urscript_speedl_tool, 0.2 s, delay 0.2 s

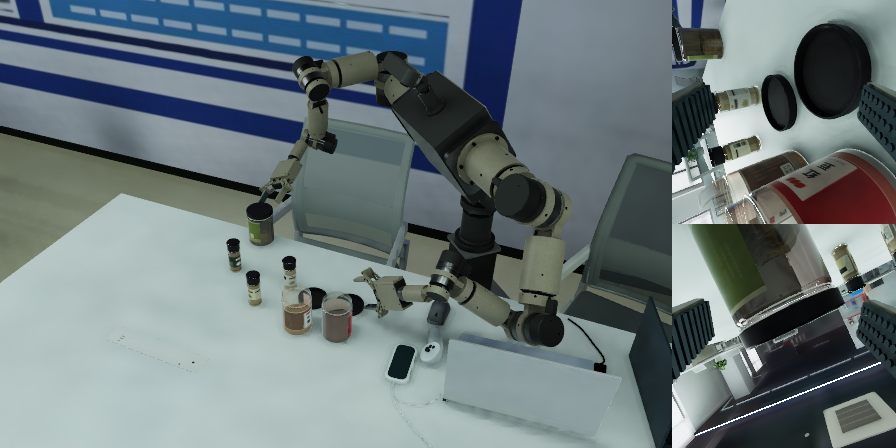R -223 1162 1819, -38 35 -86, 75 -44 -50, 75. L 70 1194 1405, -56 53 64, 35 85 -39, 76. Camera 1276, 0 56 83, 100 0 0

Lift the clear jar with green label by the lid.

speedl(in_tool([-0.002, -0.006, 0.018, 0.00, -0.02, -0.69]), a=5) # right
rq_move(0) # right
speedl(in_tool([0.000, 0.000, 0.000, 0.00, 0.00, 0.00]), a=5) # left
rq_move(0) # left
